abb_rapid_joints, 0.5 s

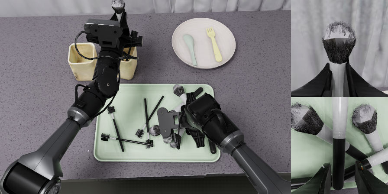R joints 31 99 -85 -11 68 -65, 353 -120 69, 28 -5 -96, 95 17 27, 29. L joints -27 114 -99 -55 -22 51, 573 76 256, 99 -15 4, -15 -99 4, 18. Camera 8 -2 857, 47 1 -88, 1 -100 -1
T_ROB_R: MoveAbsJ [30.6,99.0,-85.0,-10.9,67.8,-65.5], vmax, fine, tool0;
T_ROB_R: g_MoveTo 29.3;
T_ROB_L: MoveAbsJ [-27.0,113.6,-99.4,-55.3,-21.8,51.5], vmax, fine, tool0;
T_ROB_L: g_MoveTo 18.0;

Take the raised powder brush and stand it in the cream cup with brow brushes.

T_ROB_R: MoveAbsJ [30.2,100.1,-79.6,-11.5,61.1,-64.5], vmax, fine, tool0;
T_ROB_R: g_MoveTo 28.6;
T_ROB_L: MoveAbsJ [-27.3,115.2,-89.7,-41.9,-27.3,35.9], vmax, fine, tool0;
T_ROB_L: g_MoveTo 0.0;
